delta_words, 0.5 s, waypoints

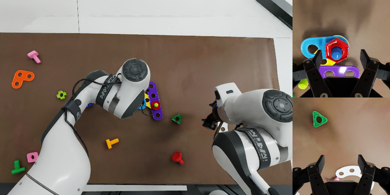R 287 629 29, 0 100 0, 51 0 86, 74. L -23 711 138, -1 100 1, -22 -2 97, 74. Camera 760, 2 99 15, 100 -2 0

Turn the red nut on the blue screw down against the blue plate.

R right 0 open 1 L left 1 down 9 near 9 tipnear 1 ccw 1 close 1
